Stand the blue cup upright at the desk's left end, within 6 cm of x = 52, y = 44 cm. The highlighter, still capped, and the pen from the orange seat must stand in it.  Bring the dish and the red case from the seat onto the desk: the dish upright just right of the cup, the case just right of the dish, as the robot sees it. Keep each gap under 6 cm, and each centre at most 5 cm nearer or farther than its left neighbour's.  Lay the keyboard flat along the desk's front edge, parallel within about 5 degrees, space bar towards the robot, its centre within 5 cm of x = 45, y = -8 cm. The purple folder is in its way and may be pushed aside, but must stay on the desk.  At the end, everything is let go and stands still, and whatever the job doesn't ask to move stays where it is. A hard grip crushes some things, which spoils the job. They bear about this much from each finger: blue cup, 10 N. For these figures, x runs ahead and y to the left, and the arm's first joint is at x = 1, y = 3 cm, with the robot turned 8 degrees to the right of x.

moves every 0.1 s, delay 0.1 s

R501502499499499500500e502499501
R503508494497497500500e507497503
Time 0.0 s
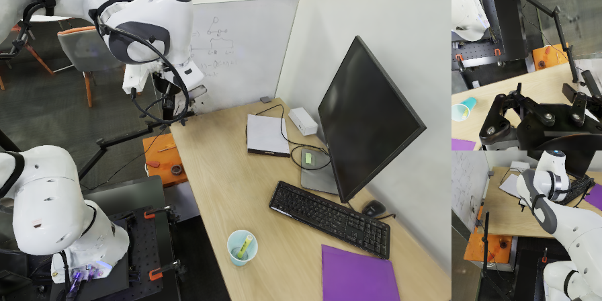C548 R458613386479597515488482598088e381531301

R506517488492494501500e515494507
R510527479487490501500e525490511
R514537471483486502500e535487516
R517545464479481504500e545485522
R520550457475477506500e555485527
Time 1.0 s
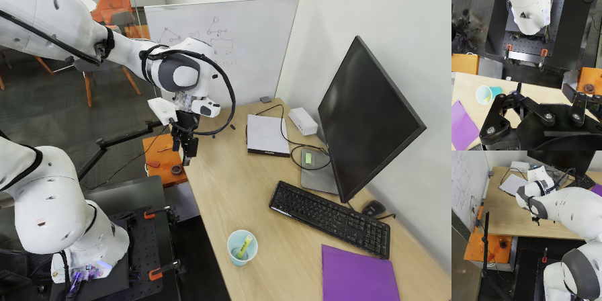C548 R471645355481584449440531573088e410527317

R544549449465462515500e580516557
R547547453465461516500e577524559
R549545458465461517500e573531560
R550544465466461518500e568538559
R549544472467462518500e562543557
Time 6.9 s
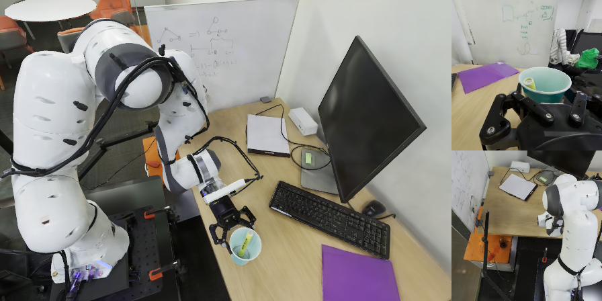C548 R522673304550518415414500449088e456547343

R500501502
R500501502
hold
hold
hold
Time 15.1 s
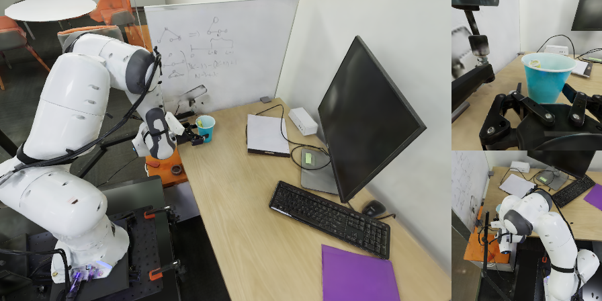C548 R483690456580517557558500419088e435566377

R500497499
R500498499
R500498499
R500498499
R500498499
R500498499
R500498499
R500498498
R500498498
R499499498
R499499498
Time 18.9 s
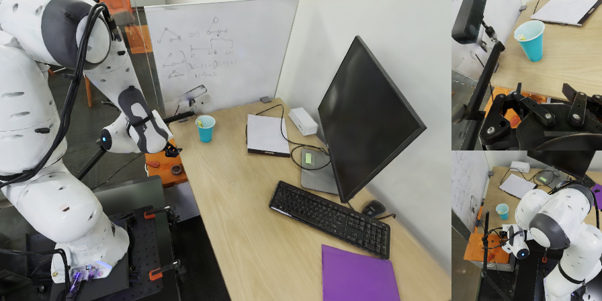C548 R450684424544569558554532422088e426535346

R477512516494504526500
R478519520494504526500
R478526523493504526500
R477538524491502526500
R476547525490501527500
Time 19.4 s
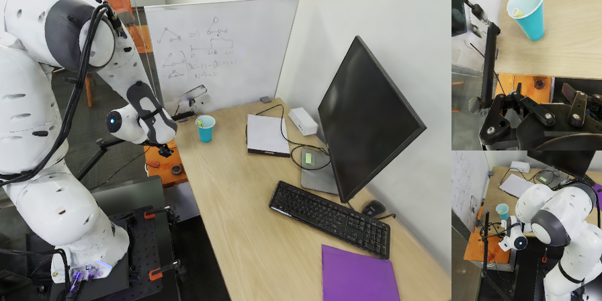C548 R442687425525583550542537417088e431538348

R479555522488500524500
R483561519487499520500
R487559516488497516500e533555549
R492561511487495508500e515552551
R496561507487493502500
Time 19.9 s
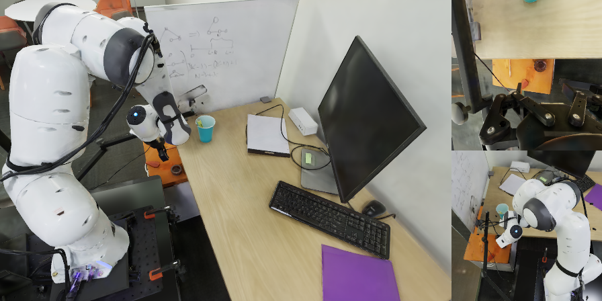C548 R435702427503593537536534413088e440549360

R498561503487491498500
R500560502489489492500
R502560503490488487500
R504550504493490487500
R507549507496489484500
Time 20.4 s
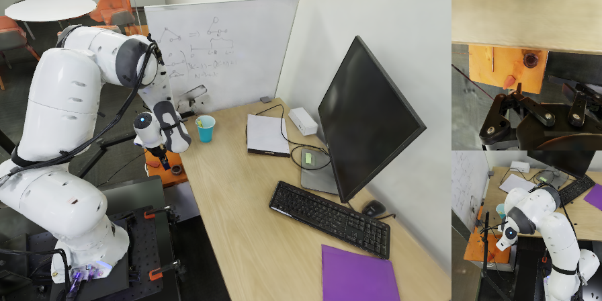C548 R433721423507597523549517415088e433562375

R512549510499488480500
R516550513502488477500
R515551515503488475500
R512548519506488475500
R511545522508489476500
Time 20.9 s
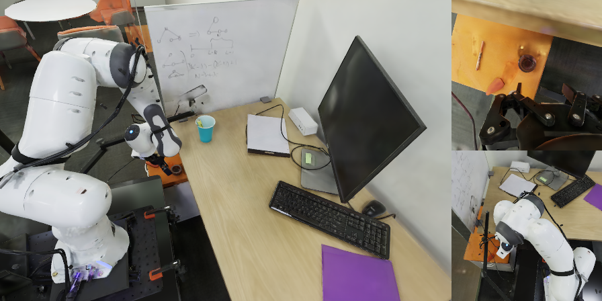C548 R435735425527592529563505423088e423571383

R510539525509490478500
R509534526510491482500
R508529526509493485500
R507522522507495489500
R506518520507496491500
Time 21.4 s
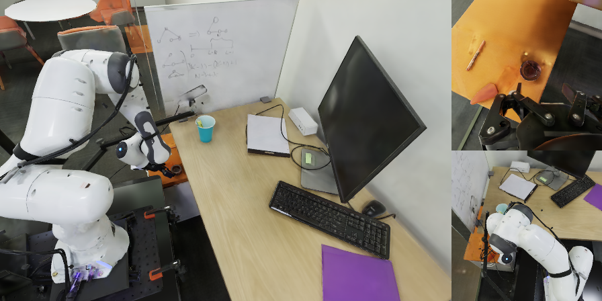C548 R436743430539584538570499429088e416578388

R505516519507497492500
R504515519508497493500
R503516518508497493500
R502516518508497494500
R502516518507497494500
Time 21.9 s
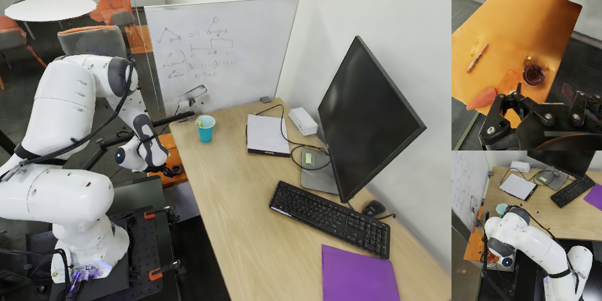C548 R437746433543579544573498431088e414582389

R502515517507498494500
R502513514506498495500
R502511512505499496500
R502509510504499497500
R503508510504499498500
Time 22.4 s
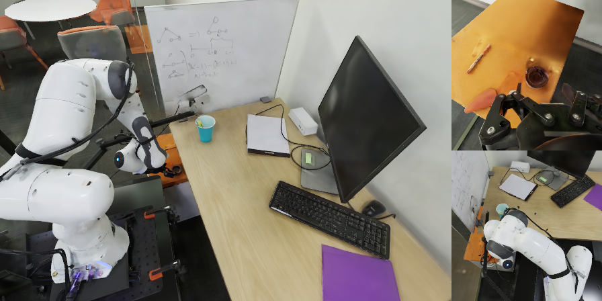C548 R436748435545577546574498432088e412585390

R503507509504500498500
R502508507503500498500
R501507504
R501504502
R502501501
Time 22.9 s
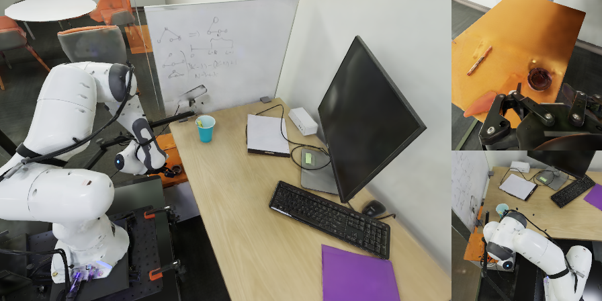C548 R436750438546574549574499432088e411588391

R503498500
R503497500
R502497499
R500497499
R499498499
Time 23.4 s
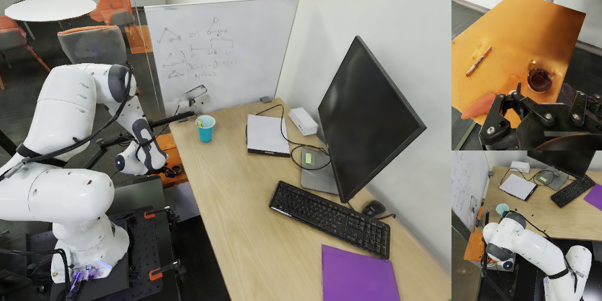C548 R437750438546574549574499432088e411588391

R499498499
R499498499
R499498499
R499498499
R499498499
R499498498
R499498498
R499499497
R499499497
R500499497
R500499498
hold
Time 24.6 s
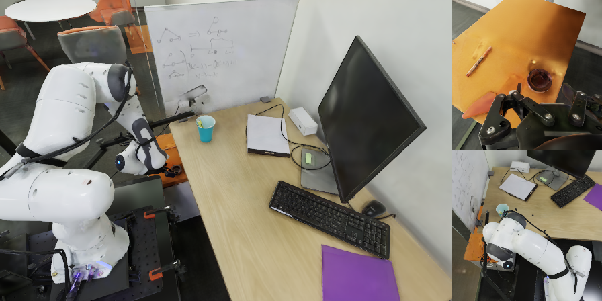C548 R437749438546574549574499432088e411588391

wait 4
R507508507
R513515514
R517523518
R520531519
R517534515
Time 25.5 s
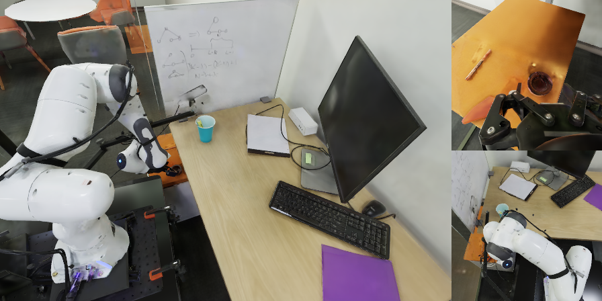C548 R441751441547574549572500431088e412590391

R512535511
R507531508
R503526507499497500500
R502520506499497500500
R502515506499497500500
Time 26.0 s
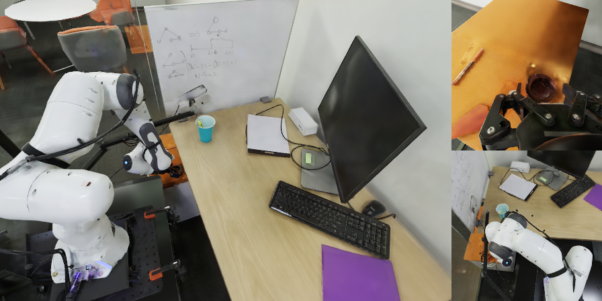C548 R443757442547574548572499431088e414596392

R502513505499497500460
R502512505499497500460
R502512504499497500460
R502511503499498500460
R502508502499498500460
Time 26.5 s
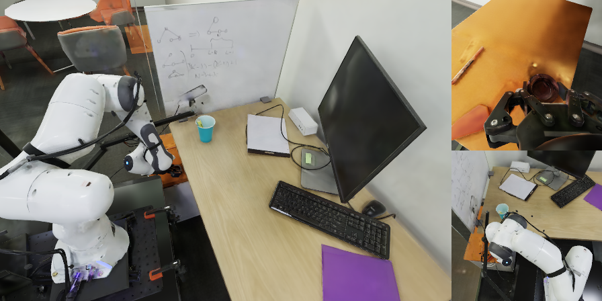C548 R443758443546574549573499432065e414597392

R501508501499499500460
R501508499500499500460
R500508498500500500460
R500508498
R500508498
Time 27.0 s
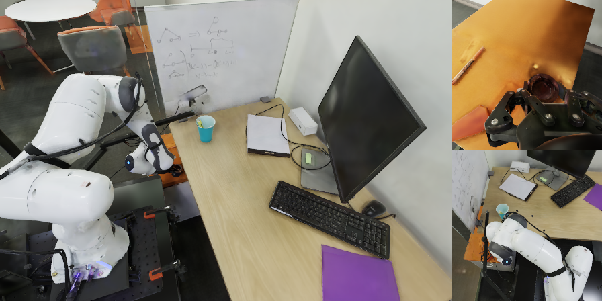C548 R443758443546574549574499433065e414596392

R500508498
R500508498
R499502497
R498497496
R495490493
R492482489
R484474481
R477466474
R478467479
R484469486
R492473492503502499490
R497478494503503499490
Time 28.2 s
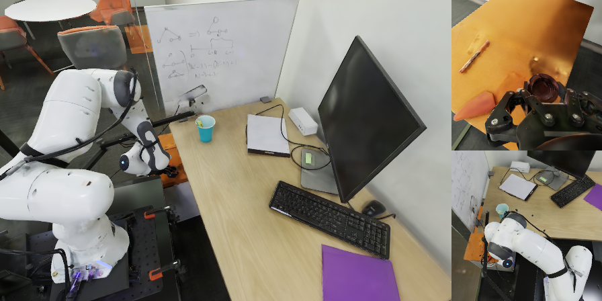C548 R437754439544576548575498434065e413591391

R499481494503503499490
R499484494503503498490
R498489493
R497495493
R498500495
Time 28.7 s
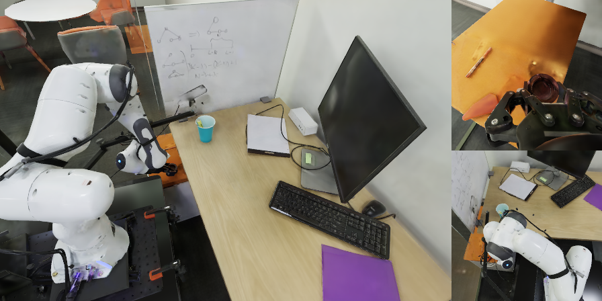C548 R437749438546574549574499432065e411588391

R500502498
R502503501
R502503502
R502503502
R502503502
R502503502
R502503502
R502503502
R501503502
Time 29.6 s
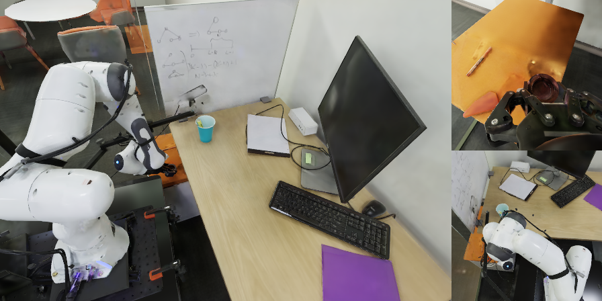C548 R437749437547574549573499432065e411587391

R500503501
R499504500
R499504499
R499504499
R499503499
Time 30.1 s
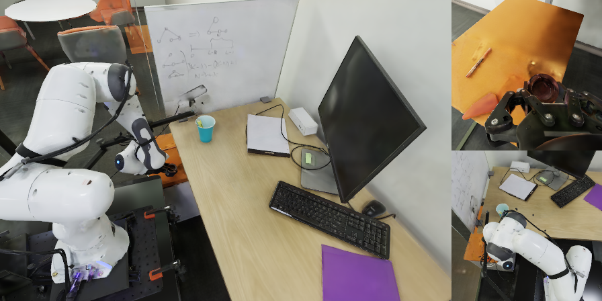C548 R437749438547574549573499432065e411588391

R499501500
hold
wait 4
R501485494499499503490
R504470489499500506490
R503448484500500508490
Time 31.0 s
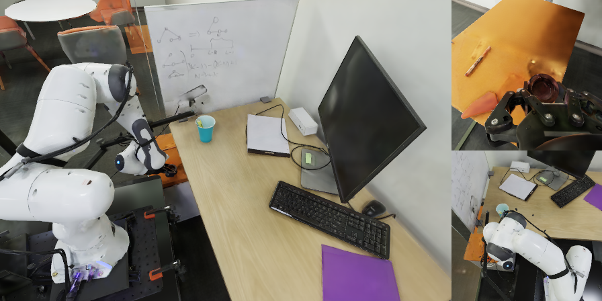C548 R437749437545575548574499433065e412585390

R501429479502501510490
R492416477503502509490
R490431480503502506490
R482429480504501505490
R479428480505501504490
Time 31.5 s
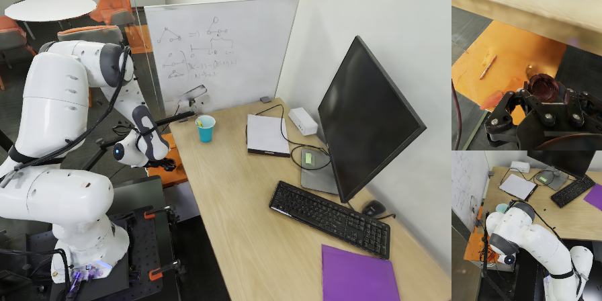C548 R437729433539578548573505432065e415567382

R479421480505502503490
R494415481505504501490
R509412482504505500490
R513432484503504499490
R531440484501504499490
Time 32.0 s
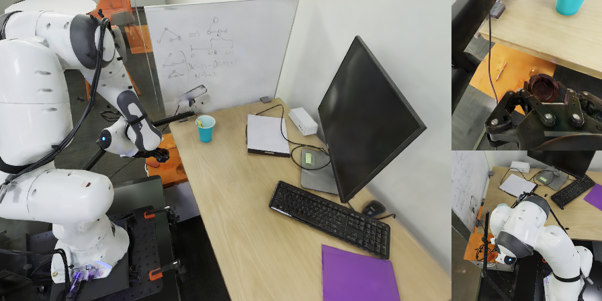C548 R434705431539577550572509431065e414549368

R543447483500504498490
R551456484499505498490
R553463485499505498490
R550469486499504498490
R534478489
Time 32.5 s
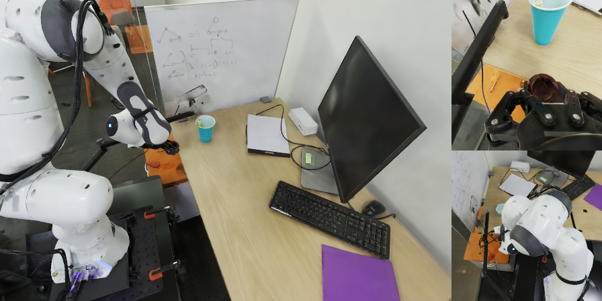C548 R453691427544577547568506427065e418540357

R533484491499502499490
R535488493499502498490
R542489494498502498490
R535491496
R537496499499501498490
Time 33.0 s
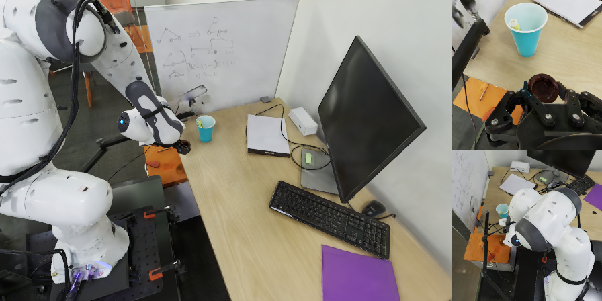C548 R466688424547577543565503424065e422539355

R540501502499501497490
R545507504499502497490
R536508504e516511511
R536513507499502498490e519515515
R537516511
